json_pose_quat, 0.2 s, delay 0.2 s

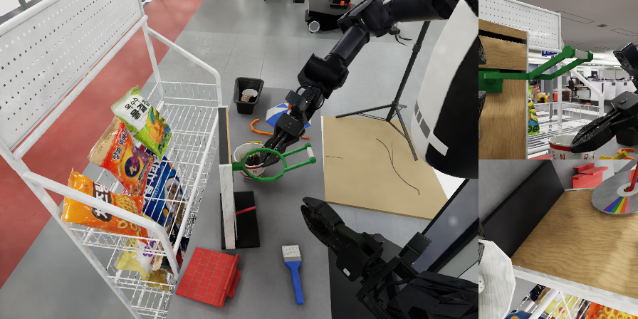R 445 -54 95, 53 65 -55, 82 -57 12, 6. L 342 194 233, 66 -75 1, 1 -1 -100, 29. Camera 433 588 763, 9 -69 -71, -99 -13 -1
{"right": {"position": [0.445, -0.054, 0.095], "rotation": [0.172, -0.766, -0.433, -0.444], "gripper": 0.006}, "left": {"position": [0.342, 0.194, 0.233], "rotation": [0.253, -0.250, 0.658, -0.664], "gripper": 0.029}}

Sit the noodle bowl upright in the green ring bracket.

{"right": {"position": [0.448, -0.054, 0.099], "rotation": [0.172, -0.764, -0.432, -0.448], "gripper": 0.000}, "left": {"gripper": 0.030}}
